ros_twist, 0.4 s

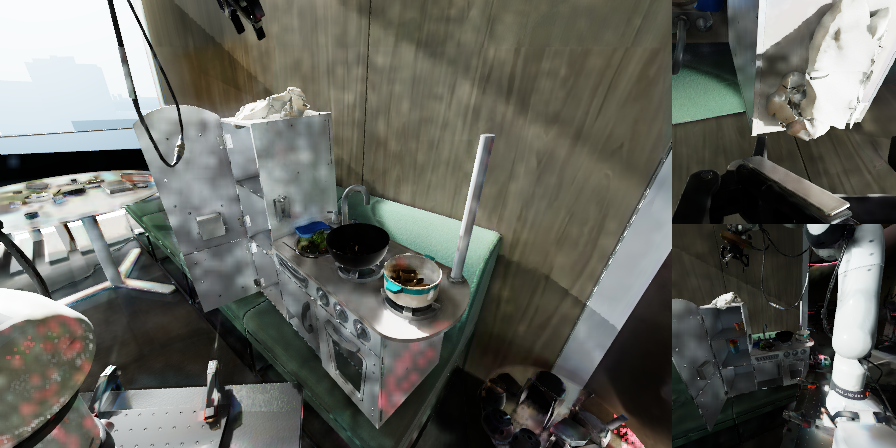R 660 -133 590, 53 -22 -82, 67 70 24, 89. Camera -157 -331 460, 90 -2 -44, -2 -100 0

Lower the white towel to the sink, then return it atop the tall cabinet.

twist: {linear: {x: -0.016, y: 0.007, z: 0.016}, angular: {x: 0.00, y: 0.00, z: 0.00}}
gripper: {position: 0.089}
